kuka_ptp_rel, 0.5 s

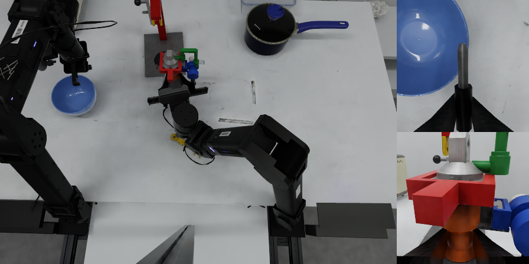R joints 54 115 54 65 42 -5, 387 37 109, 97 22 1, 22 -97 0, 26. L joints -2 111 106 -77 -6 -102, 398 295 115, 12 9 -99, 98 16 13, 14. Camera -10 -33 769, 31 -1 -95, 1 -100 1

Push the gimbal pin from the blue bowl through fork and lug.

R: PTP_REL {A1 -3.27, A2 5.58, A3 10.29, A4 -5.11, A5 -5.61, A6 0.47}
R: GRIP(0.0)
L: PTP_REL {A1 -3.36, A2 1.12, A3 3.68, A4 1.75, A5 -1.42, A6 30.30}
L: GRIP(0.0)
